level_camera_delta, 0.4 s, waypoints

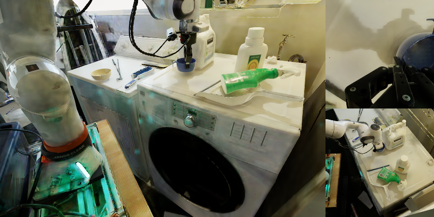R 108 293 805, -2 100 5, 1 -5 100, 4. Camera 441, -4 57 82, 100 7 0

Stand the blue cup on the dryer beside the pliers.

R343481548500500499496
